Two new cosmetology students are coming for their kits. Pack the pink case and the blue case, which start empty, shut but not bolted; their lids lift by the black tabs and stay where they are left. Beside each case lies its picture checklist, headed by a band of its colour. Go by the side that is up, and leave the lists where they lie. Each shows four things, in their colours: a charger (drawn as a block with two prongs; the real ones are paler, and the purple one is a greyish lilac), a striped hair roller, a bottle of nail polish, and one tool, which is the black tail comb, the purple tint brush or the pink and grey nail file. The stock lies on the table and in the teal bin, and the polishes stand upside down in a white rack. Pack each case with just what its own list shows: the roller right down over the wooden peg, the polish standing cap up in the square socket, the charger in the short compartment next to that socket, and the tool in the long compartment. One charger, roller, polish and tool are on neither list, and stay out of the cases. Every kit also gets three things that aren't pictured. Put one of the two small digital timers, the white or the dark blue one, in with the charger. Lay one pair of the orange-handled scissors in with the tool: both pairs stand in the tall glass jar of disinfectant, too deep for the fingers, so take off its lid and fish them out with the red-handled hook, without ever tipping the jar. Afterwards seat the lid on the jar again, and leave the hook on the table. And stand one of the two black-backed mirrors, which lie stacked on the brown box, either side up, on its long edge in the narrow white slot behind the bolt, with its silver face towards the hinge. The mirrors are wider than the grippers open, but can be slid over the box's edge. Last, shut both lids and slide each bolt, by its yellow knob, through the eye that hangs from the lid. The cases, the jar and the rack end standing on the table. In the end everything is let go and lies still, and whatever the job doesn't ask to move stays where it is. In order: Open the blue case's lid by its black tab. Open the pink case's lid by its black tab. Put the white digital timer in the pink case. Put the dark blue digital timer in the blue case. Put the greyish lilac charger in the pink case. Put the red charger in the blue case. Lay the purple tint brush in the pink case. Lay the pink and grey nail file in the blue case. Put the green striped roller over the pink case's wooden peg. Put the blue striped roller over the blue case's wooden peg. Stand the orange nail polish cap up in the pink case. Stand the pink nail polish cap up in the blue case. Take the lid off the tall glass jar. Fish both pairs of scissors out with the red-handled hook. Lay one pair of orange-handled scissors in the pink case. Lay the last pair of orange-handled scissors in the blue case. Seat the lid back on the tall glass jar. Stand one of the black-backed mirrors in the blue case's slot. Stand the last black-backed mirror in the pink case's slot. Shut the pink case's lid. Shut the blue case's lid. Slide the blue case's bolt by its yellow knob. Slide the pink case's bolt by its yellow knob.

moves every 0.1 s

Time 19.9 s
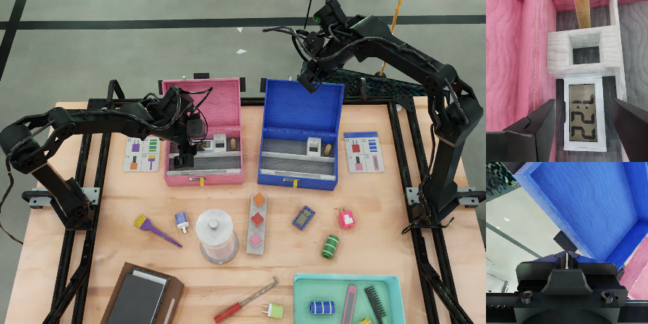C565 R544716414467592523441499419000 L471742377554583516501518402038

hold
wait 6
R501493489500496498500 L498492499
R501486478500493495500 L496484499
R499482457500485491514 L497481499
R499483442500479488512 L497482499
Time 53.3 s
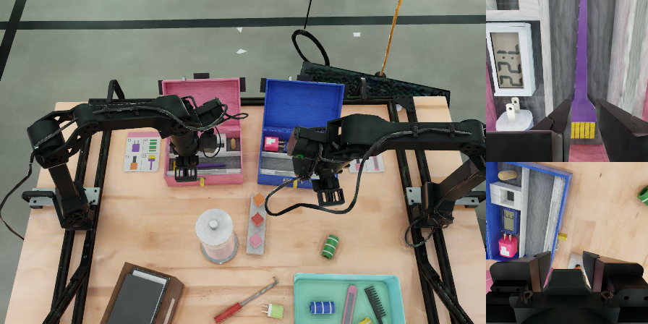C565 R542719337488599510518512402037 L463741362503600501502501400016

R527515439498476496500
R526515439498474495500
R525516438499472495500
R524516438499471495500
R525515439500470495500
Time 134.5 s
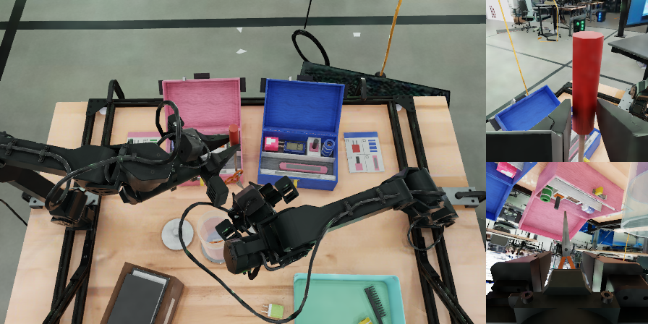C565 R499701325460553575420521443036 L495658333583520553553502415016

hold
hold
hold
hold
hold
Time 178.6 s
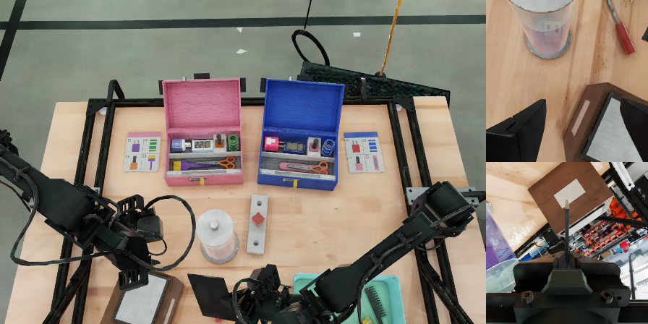C565 R491712270414549513461453421004 L457703295544590500519491402053

R558512534524483473497 L560488528499477483505
R557512537520484473497 L561492528500479485500
R556511539515485473497 L560498530500480487505
R555511541512487473497 L559501531501481489500
R553509542508488472497 L556505534501481491500
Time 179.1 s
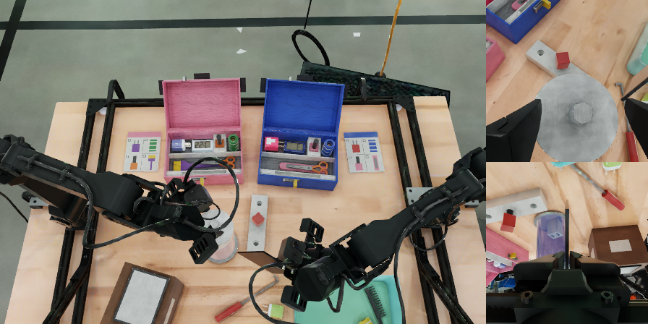C565 R519717290442580512473495404004 L486702310560578520549484414059

R552507544506488472497 L555507536501482492500
R547501548502490472497 L550511538501484493500
R542497552500492472497 L546513538501485493500
R526492558497494475497 L532510528501489495500
R513490562496495478497 L521507520501492497500
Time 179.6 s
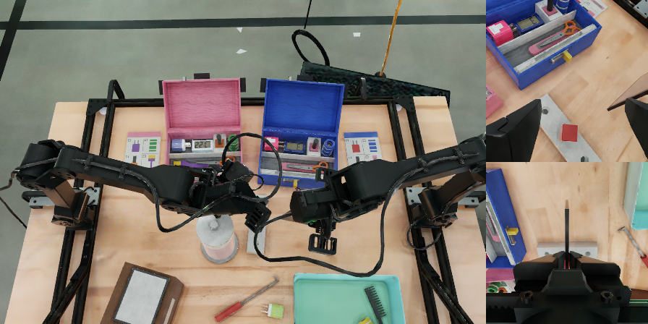C565 R538716313480598508487505401004 L506708326561571536566479428059

R501493565495497484497 L509504509500497499500
R495498566495497487497 L503502503
R492507562496498492497
R493514559496499494497
R495519538497500497497
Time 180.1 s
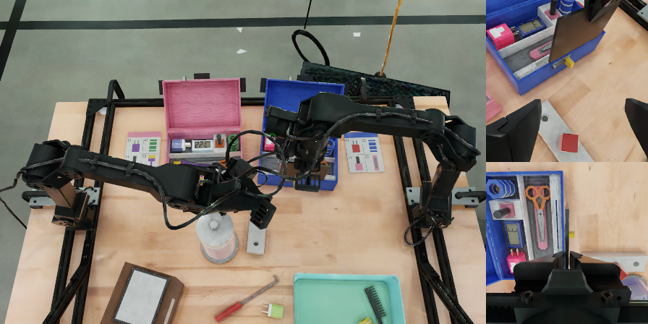C565 R536719348502600499491499400004 L508709328560570538568479430059

R496520520
R497511506
R499503502
hold
hold
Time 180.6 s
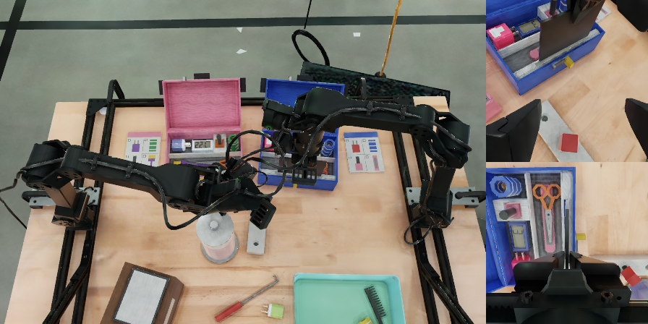C565 R536723351503600498490498400004 L508709328560570538568479430059

hold
R498502500501499500497
R497506501501498501497
R498508501
R499508501
R500508501
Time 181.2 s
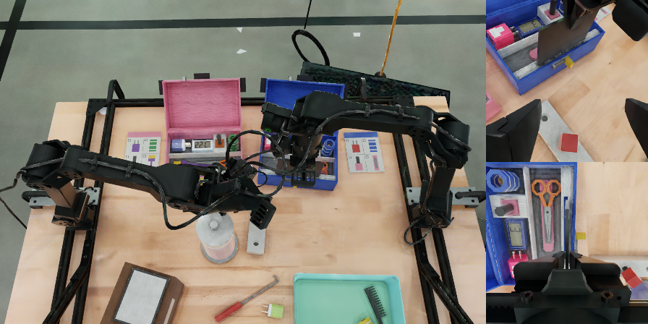C565 R534725351502600498493499400004 L508709328560570537568479430059

R500509501
R500511500
R500511500
R500508500
R500503500
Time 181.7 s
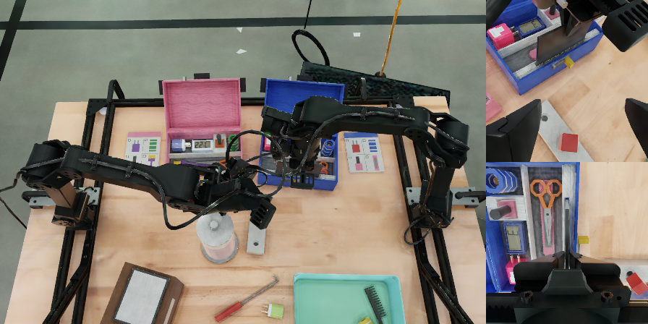C565 R535729351502600499493499400004 L508709328560570537568479430059

hold
hold
R500508500
R500516500
R500519500
R499517500
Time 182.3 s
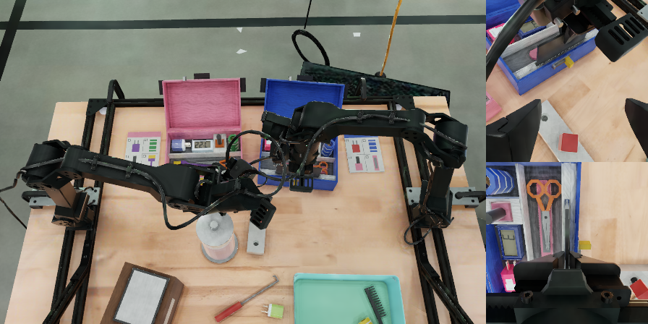C565 R535735351502600499493499400004 L508709328560570537568479430059

R500512500
R501509500
R500505500
R500502500
hold
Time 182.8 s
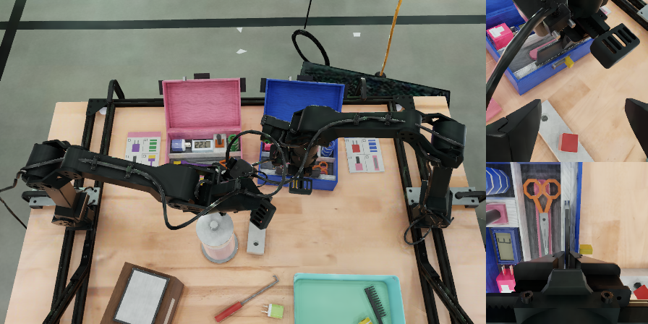C565 R535738351502600499493499400004 L508709328560570537568479430059

hold
hold
R500501500500500500514
R500500500500500500508
R500500500500500500505
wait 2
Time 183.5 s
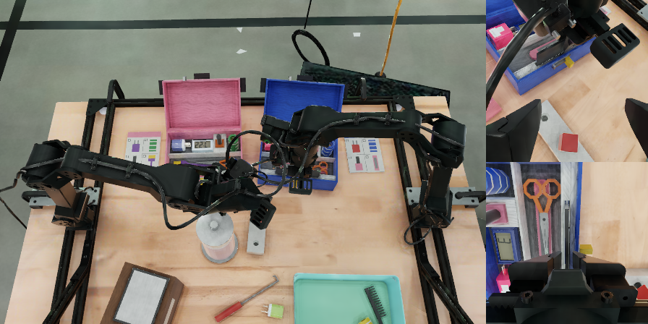C565 R535738351502600499493499400012 L508709328560570537568479430059

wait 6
R501490500 L491495492500503502500
R501481500 L482490484500505503500
R499469498500499502500 L466484472499509506500
R499465496500497502500 L454482465499513508500
R486466478501483511500 L446483463498515510500
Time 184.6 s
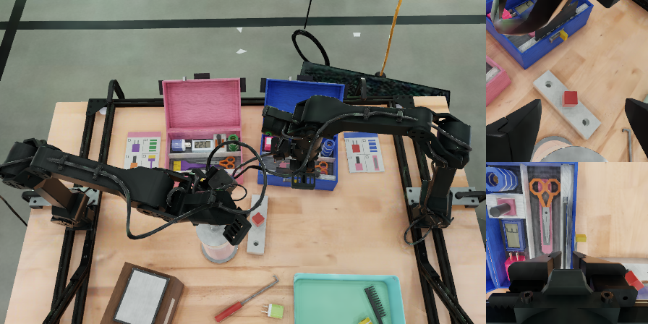C565 R534726349499600499497499400012 L494702316559576528559483421059

R476470462502470520500 L443487465499516511500
R468482450504461525500 L441493467500518512495
R466492448506460526500 L440497467500519513495
R465499446508460526506 L441506465500522515493
R465500445509461526506 L443510464500524517500
